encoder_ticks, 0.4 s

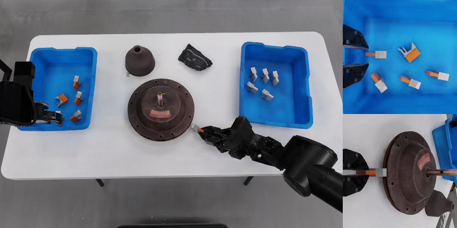R joints -21 -51 62 -92 -35 4 14, 414 -109 33, 43 69 -58, 85 -53 0, 7. L joints -59 63 -76 -82 110 52 32, 453 390 73, 21 0 -98, 2 -100 0, 25. Camera 147 5 864, 38 -1 -93, -1 -100 0
1806,1465,2749,1000,1649,2095,2212,7,1376,2766,1188,1121,3299,2641,2409,25

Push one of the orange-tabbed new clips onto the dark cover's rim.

1805,1468,2749,1000,1649,2098,2211,0,1379,2761,1184,1131,3289,2636,2398,24
